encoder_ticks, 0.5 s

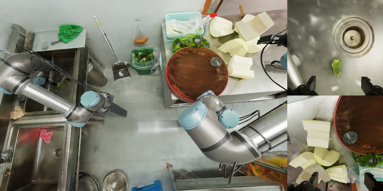R joints 44 -127 110 -95 -70 -42, 375 -512 430, 50 -1 -87, 0 100 -1, 87. L joints 155 -38 93 -144 -89 -102, 155 1108 -154, -1 0 -100, -23 -97 0, 87. Camera -118 3 980, 24 11 -96, 16 -99 -7
2550,603,3295,971,1256,1570,87,3812,1613,3101,407,1034,892,87

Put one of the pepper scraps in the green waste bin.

2550,603,3295,971,1256,1570,87,3823,1630,3082,408,1021,875,87
